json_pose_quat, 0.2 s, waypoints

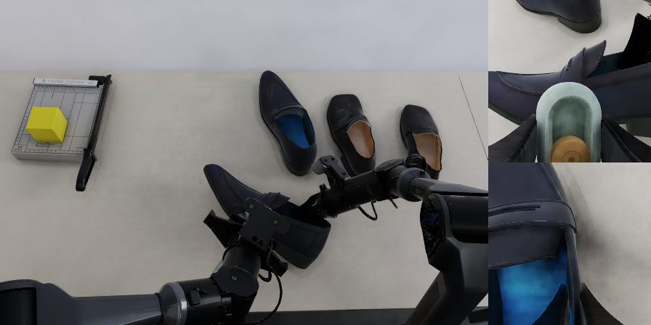R 286 -158 53, -6 76 -65, 45 -56 -70, 6. L 225 -47 156, 67 -21 -71, -53 -80 -27, 42. Camera -11 3 859, 47 -5 -88, -4 -100 4
{"right": {"position": [0.286, -0.158, 0.053], "rotation": [0.415, -0.879, -0.223, -0.072], "gripper": 0.006}, "left": {"position": [0.225, -0.047, 0.156], "rotation": [0.019, -0.869, 0.316, -0.381], "gripper": 0.042}}

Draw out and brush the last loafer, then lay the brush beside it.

{"right": {"position": [0.272, -0.148, 0.050], "rotation": [0.444, -0.868, -0.220, -0.045], "gripper": 0.000}, "left": {"position": [0.226, -0.052, 0.156], "rotation": [0.034, -0.863, 0.320, -0.389], "gripper": 0.000}}
